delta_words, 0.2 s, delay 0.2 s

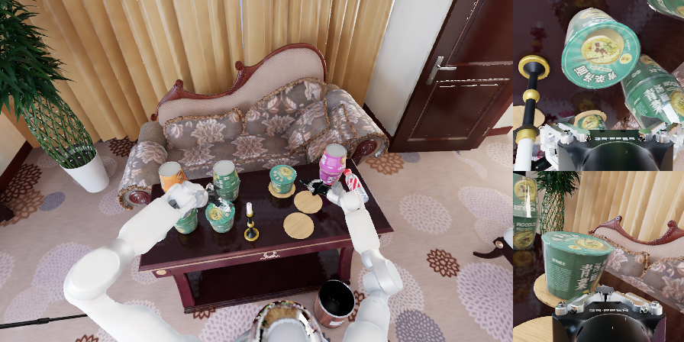R 202 1051 921, -69 26 67, 64 -21 74, 0. L -159 923 726, 41 71 57, -63 -23 74, 102. Camera 1111, -2 72 69, 100 3 0

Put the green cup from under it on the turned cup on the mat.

R left 7 down 3 near 23 tipaway 1 ccw 1 L left 74 down 37 near 92 tipnear 1 ccw 8 tipleft 1 open 1
